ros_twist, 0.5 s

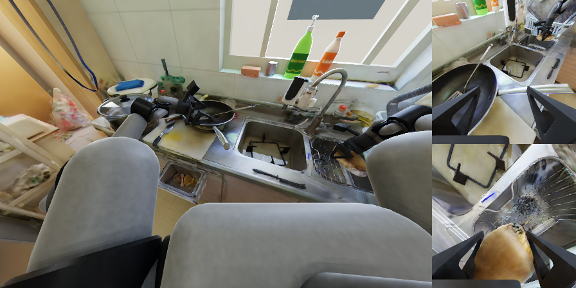R 428 -512 61, 20 15 -97, 43 -90 -5, 80. L 548 106 210, 34 -85 -40, -94 -33 -8, 89. Base. Camera 64 62 501, 70 0 -72, 0 -100 0

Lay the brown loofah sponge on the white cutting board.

right_twist: {linear: {x: 0.086, y: 0.181, z: 0.097}, angular: {x: 0.63, y: -0.68, z: -0.31}}
right_gripper: {position: 0.075}
left_twist: {linear: {x: 0.040, y: -0.174, z: 0.021}, angular: {x: -0.51, y: -0.37, z: -0.17}}
left_gripper: {position: 0.089}
cmd_vel: {linear: {x: 0.000, y: 0.000}, angular: {z: 0.000}}
